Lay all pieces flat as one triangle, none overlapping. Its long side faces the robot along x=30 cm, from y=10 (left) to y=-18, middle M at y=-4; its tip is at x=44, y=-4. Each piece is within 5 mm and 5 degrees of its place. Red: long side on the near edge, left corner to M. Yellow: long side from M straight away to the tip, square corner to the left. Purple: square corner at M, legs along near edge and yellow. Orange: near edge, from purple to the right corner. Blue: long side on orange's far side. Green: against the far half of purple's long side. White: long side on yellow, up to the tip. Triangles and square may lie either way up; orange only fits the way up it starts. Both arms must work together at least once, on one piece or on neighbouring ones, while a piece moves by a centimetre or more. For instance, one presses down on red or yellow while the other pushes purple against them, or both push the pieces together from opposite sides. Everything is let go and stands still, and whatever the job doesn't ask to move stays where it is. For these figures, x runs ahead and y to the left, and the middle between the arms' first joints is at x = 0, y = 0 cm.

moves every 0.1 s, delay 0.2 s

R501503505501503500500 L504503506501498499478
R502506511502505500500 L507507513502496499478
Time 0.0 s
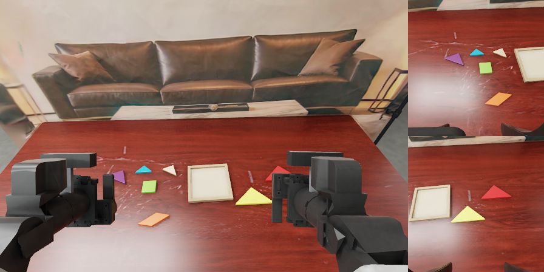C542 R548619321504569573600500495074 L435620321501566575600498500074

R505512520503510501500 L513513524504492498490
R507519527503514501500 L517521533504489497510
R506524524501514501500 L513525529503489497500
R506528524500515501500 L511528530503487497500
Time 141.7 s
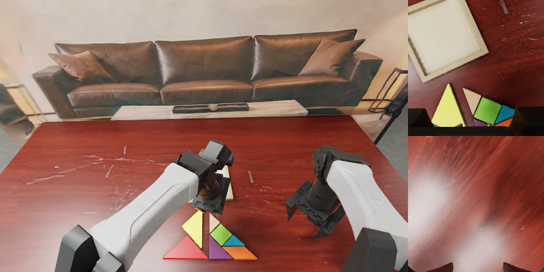C542 R567656324506600502564497423071 L501652335521593531595488473036

R484500499501501501460 L481506507491471499500
R470501497502502501460 L482505507492472499500
R458499497503502502473 L483505507492473499500
R461495499505502502495 L487504505493478499500
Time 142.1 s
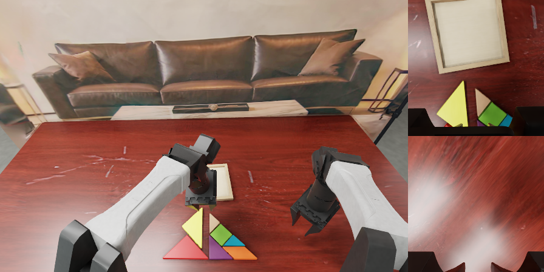C542 R565658323506600500563496422015 L496652338515594530599484500036

R460492502507503502500 L488504505494480499500
R461492503508504502500 L488505505494481499500
R458494501507505502500 L488505505494480499500
R454495501507505503500 L487505507494480498500
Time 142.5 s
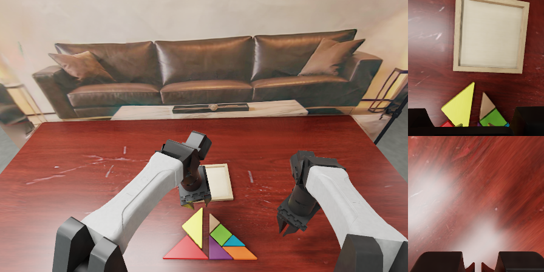C542 R552658322504600502563499423009 L493652339512595528596482520036

R451495501507505504500 L486505507494479498500
R452495501507505504500 L486504507494480498500
R453495502507505504500 L488504507495480498500
R452495502507505505500 L489504507495480497500
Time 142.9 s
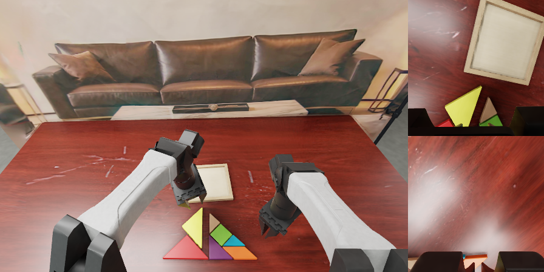C542 R538658320503600505563502422009 L489652341509596526591481538036

R453495501507506505500 L489505506495480497500
R452495500506506506500 L488506506494480497500
R452495500506506506500 L487508505494480497500
R454495501506505506500 L488509504493481497500
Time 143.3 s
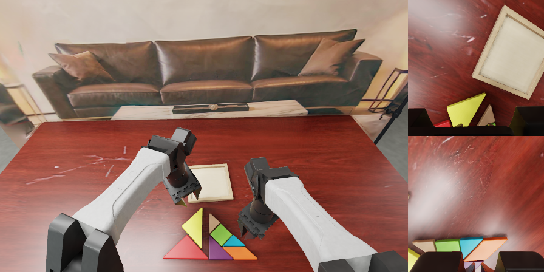C542 R523659320500600508561507421009 L486652344508596526582479553036

R469494501505505505500 L492509502494486498500
R477499501502505503500 L495519498492490500500
R483504500501504502500 L497526496491493501500
R485507499499503501500 L497531496490494502500
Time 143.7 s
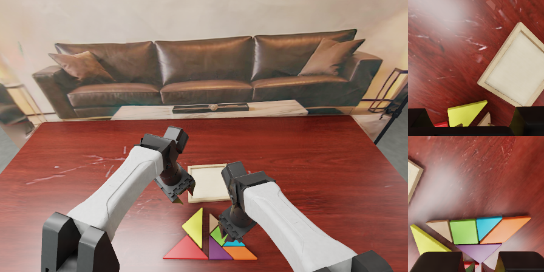C542 R511659319497599511560511420009 L483652346507597525573478565036

R485510499499502501500 L496530495490494502500
R487511498 L496523495492495501500
R492513498497502500500 L496518496493496501500
R496513498497502500500 L496516496494497501500
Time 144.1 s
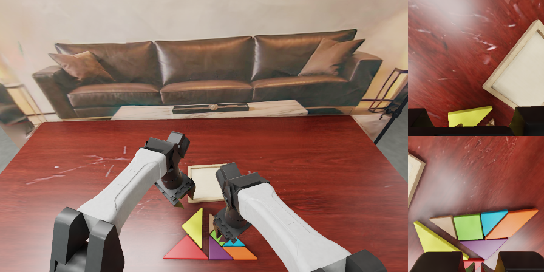C542 R508660319496599511558511419009 L483659345504598519571483569036

R497514497496501499500 L496517496494498501500
R497514497496501499500 L496518496493498501500
R498514497496501499500 L496518496493498501500
R498513497497501499500 L496517496494498501500
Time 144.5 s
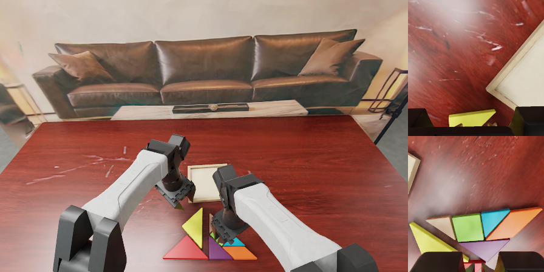C542 R508663319497600509557509418009 L483661345504598517570485570036

R497509498 L497513497495498501500
R497507498 L497508498496498501500
R497506498 L498507498497498500500
R497506498 L498507498497498500500
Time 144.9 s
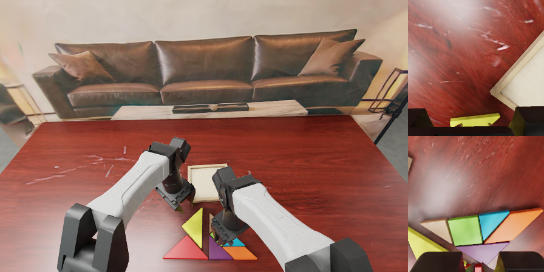C542 R508665319498600507556507418009 L483664344503599514570488571036

R497506498 L498507498497498500500
R497506498 L498507498497498500500
R497506498 L498507498497498500500
R498506498 L497507498497499501500
R500504498 L497506498
R501502499 L498503498
hold
L500498500
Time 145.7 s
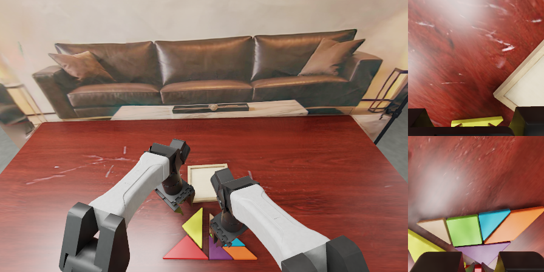C542 R507666318498600506556506418009 L482666344502599512569490572036

L500498501
L500498501
L500498501
L500498501
L500498501
L500498501
L500498501
L500498502
L500498502
L500498502
L500498502
L500497502
L500497502
L500498501
